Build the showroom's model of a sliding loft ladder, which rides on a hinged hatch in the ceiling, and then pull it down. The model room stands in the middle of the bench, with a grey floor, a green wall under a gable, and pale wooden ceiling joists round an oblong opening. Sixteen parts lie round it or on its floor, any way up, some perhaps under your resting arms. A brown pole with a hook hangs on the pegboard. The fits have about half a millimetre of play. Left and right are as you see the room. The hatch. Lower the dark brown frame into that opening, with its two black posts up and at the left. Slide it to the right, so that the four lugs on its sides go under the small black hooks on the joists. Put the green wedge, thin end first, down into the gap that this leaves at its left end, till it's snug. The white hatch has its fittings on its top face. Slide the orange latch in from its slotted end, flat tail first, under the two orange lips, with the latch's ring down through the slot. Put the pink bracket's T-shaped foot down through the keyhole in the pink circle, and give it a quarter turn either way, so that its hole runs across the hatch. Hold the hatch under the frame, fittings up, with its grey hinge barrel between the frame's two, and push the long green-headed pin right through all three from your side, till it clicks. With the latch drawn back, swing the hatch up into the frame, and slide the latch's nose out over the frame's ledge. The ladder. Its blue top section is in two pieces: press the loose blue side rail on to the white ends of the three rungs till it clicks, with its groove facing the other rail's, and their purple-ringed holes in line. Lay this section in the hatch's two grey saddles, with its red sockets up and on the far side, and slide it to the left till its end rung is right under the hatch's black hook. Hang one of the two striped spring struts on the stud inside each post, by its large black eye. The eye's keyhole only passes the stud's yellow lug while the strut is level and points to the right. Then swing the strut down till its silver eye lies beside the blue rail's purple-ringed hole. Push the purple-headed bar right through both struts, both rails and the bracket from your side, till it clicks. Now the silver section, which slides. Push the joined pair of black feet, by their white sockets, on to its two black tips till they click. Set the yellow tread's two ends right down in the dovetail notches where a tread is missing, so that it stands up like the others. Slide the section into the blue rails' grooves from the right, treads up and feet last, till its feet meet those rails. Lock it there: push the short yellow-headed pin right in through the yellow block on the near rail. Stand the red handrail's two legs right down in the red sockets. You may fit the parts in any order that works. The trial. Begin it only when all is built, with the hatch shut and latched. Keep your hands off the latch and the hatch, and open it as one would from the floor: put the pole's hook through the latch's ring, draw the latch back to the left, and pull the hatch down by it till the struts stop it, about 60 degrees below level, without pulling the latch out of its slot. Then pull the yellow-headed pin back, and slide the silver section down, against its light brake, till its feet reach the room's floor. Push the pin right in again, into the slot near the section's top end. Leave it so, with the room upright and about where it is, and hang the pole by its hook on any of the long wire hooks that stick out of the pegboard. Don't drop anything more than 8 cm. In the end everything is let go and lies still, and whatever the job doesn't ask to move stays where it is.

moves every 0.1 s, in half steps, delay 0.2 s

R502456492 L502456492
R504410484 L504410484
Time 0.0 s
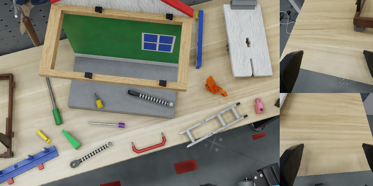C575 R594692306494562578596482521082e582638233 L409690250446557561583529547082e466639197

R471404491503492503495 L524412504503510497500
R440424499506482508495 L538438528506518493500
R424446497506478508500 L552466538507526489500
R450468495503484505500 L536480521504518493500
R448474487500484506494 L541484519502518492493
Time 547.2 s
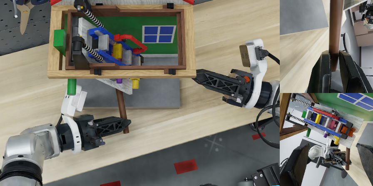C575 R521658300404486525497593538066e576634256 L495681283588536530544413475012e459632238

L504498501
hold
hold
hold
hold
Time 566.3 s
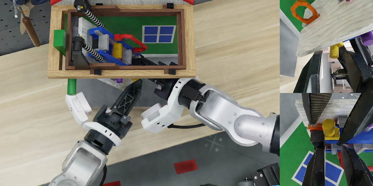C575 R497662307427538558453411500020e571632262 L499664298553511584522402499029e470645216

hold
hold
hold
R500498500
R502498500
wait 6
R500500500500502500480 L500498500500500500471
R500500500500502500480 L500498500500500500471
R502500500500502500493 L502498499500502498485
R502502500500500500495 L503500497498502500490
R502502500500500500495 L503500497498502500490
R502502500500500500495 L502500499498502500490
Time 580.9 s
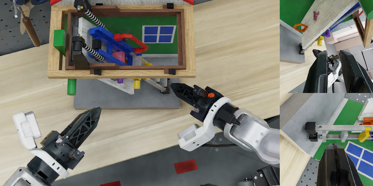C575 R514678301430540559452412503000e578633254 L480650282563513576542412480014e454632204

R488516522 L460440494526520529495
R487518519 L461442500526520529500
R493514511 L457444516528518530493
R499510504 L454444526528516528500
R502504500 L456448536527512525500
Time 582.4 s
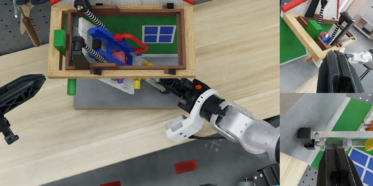C575 R510681305431542559451413504000e573635257 L466627290579517559558450436000e442617219

L481480510506498508500
L484484506507498506500
L486484505505496503500
L488484505505496503500
L488484505505496503500
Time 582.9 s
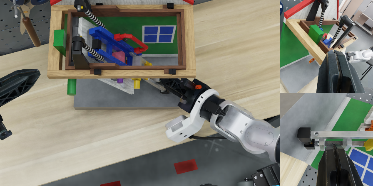C575 R510681305431542559451413504000e573635257 L464626291580519558559453434000e442615221

L488484505505496503500
L490486506506496501500
L493490504
L497492503
L500496502
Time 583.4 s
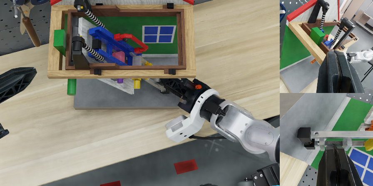C575 R510681305431542559451413504000e573635257 L463625291578519559561456434000e442615221

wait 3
R502504499499500498500
R503510495
R504514493495500497500
R504516493495500497500
R502514492495500497500
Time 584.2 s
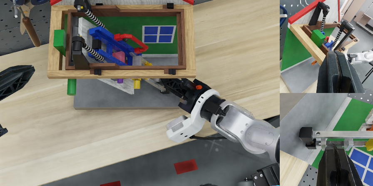C575 R511682305432543559450413505000e573635257 L463624291578519560561456434000e442615221

R503512495
R504512493
R504512493
R504512493
R503512495
R501510494
R501510494
R503508495
R503508497
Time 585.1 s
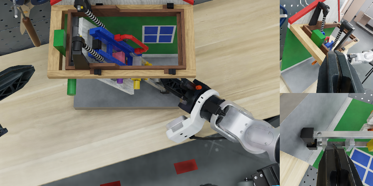C575 R510682305432542559450413505000e572635257 L463624291578519560561456434000e442615221

R503506497
R503506497
R503506497
R503506497
R503506497
R503506497
R503506497
R503506497
R505506497
R505508495
R506510493497500497500
R506512493495500495500
R506514491495500495500
R508514492495500495500
R508514494495500497500
R508514494495500497500
R508514492495500495500
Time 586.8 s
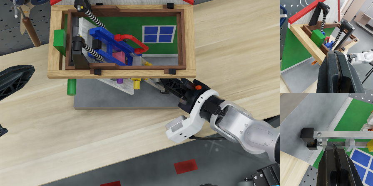C575 R510682305432543559450413505000e572635257 L463624291578519560561456434000e442615221

R504510491
R504512491
R508514494
R508514494
R506512491
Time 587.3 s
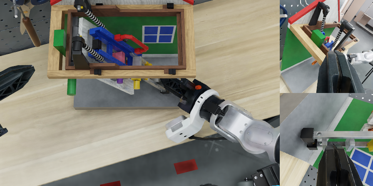C575 R510682305432543559450414506000e572635257 L463624291578519560561456434000e442615220

R504512491
R506512491
R508514494
R506512493
R508514492
R506512491
R505506497499500498500 L499524481495492511514
R502500499500500500500 L499550465491482520506
R502498500 L503542466495484521500
R500492502503498503500 L500528469501484521514
R497488503 L489534464500480525518
R497486505505498503500 L489534464499480520510
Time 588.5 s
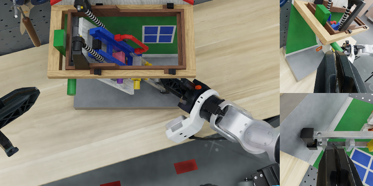C575 R510682305432543559450414506000e572635257 L462634285569532565572459444011e442615210

R497486505 L488532468502480523518
R497486505505500503500 L484542467500478525518
R495488505 L485542469498480524509
R500486500 L485542469497480526508
R505484495 L485554463493476527508
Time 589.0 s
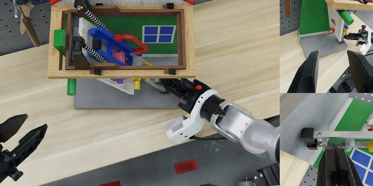C575 R510682305432544559450414506000e573635257 L460645275551545573586470459037e445615198

R505482495 L488546468494480523500
R505480497505498505500 L488546468496480524500
R505480495505498505500 L483554461493476527500
R502478499505498505500 L487548464495482521500
R503468495507498506500 L489548460495484521500
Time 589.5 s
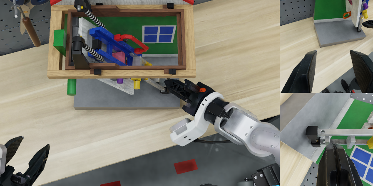C575 R514682303433546558449415507000e576634256 L456655268529556578596484475045e450616189

R510464492509500506500 L487554453495482521500
R511462488508500508500 L491558448495482521500
R501464496508498508500 L496540466496490516500
R505462495510498509500 L503522480498498510500
R512462493511498507500 L505512489
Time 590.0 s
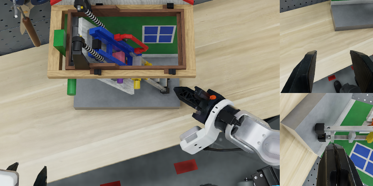C575 R517681299433547558448415509000e580632254 L453664261512560579599497487045e456618182

R513460491510500509500 L505510489
R500460500510498509500 L505510489
R500464502510498509530 L505510489
R501466502509498506530 L504508491
R504468499509500506520 L503506495
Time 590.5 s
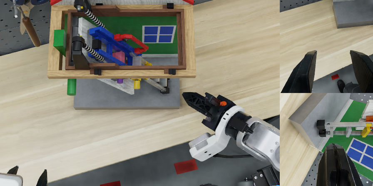C575 R521678296433546558448415508009e585630251 L453665259509561579599501488045e457618181

R502468500508500508500 L503502497
R502468500510500509500
R502468500511498507500
R499468504511498507500
R494472507511498507500
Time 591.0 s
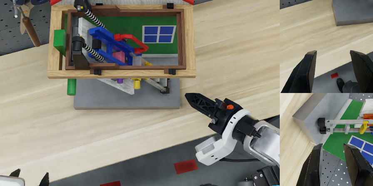C575 R524677294433547558448415509028e587628250 L454666259510561578599500488045e458618181

R492474508508498508500
R493476511509498506500
R494478509509498506500
R492478508508500508500
R494480509507500506500
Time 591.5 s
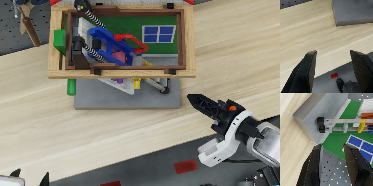C575 R524675294432546558449414507028e588627250 L454666259510561578599500487045e458618181

R497488505
R498494501
hold
hold
hold
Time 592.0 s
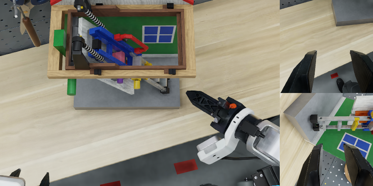C575 R523673294431542559451413505028e588627250 L454666259510561578599500487045e458618181

hold
hold
hold
hold
hold
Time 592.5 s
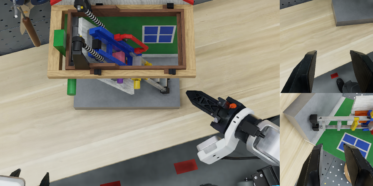C575 R523673295431542559451413505028e588627250 L454666259510561578599500487045e458618181

hold
hold
hold
hold
hold
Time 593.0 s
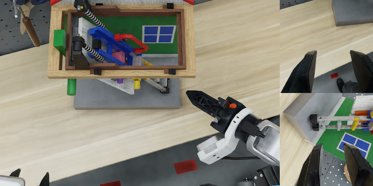C575 R523673295431542559451413505028e588627250 L454666259510561578599500488045e458618181

done
